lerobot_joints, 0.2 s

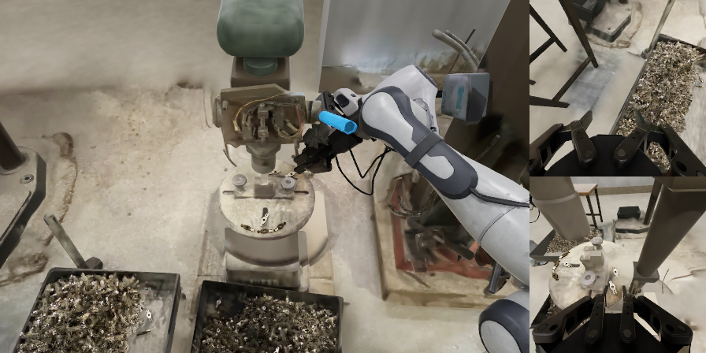R joints 14 -7 -16 -102 39 108 -77, 589 -350 529, 27 62 -74, 92 -39 0, 29. L joints 6 -65 6 -163 1 125 7, 342 535 372, 45 -1 -89, 3 -100 2, 88. Camera 15 -9 1259, 60 -26 -76, -40 -92 0
{"right_j1.pos": 13.6, "right_j2.pos": -6.9, "right_j3.pos": -15.8, "right_j4.pos": -101.7, "right_j5.pos": 38.8, "right_j6.pos": 107.7, "right_j7.pos": -77.1, "right_grip.pos": 33, "left_j1.pos": 5.5, "left_j2.pos": -64.6, "left_j3.pos": 5.8, "left_j4.pos": -163.2, "left_j5.pos": 1.3, "left_j6.pos": 124.7, "left_j7.pos": 6.9, "left_grip.pos": 100}

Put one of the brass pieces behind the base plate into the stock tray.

{"right_j1.pos": 13.1, "right_j2.pos": -7.0, "right_j3.pos": -15.4, "right_j4.pos": -101.7, "right_j5.pos": 38.2, "right_j6.pos": 107.7, "right_j7.pos": -76.5, "right_grip.pos": 34, "left_j1.pos": 5.5, "left_j2.pos": -64.6, "left_j3.pos": 5.8, "left_j4.pos": -163.2, "left_j5.pos": 1.3, "left_j6.pos": 124.7, "left_j7.pos": 6.9, "left_grip.pos": 100}
